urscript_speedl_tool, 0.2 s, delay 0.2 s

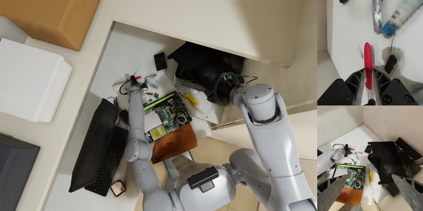R 220 759 224, -27 83 49, 84 -4 53, 82. L -172 1278 405, -18 72 67, 18 69 -70, 12. Camera 1309, 0 98 18, 100 0 0

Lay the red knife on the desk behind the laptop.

speedl(in_tool([0.000, 0.000, 0.000, 0.00, 0.00, 0.00]), a=5) # right
rq_move(2) # right
speedl(in_tool([0.008, 0.012, 0.019, 0.01, 0.01, 0.00]), a=5) # left
rq_move(255) # left
